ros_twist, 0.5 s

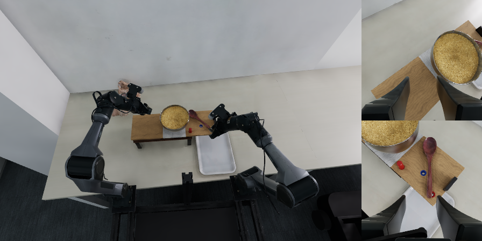R 226 -172 242, 42 35 -84, 63 -77 0, 46. L 339 145 272, 33 -48 -81, -61 -77 20, 40. Camera -185 5 1000, 52 -2 -86, -9 -100 -3

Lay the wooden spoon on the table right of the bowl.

right_twist: {linear: {x: -0.020, y: -0.010, z: 0.013}, angular: {x: 0.05, y: -0.07, z: -0.01}}
right_gripper: {position: 0.047}
left_twist: {linear: {x: 0.000, y: 0.000, z: 0.000}, angular: {x: 0.00, y: 0.00, z: 0.00}}
left_gripper: {position: 0.040}
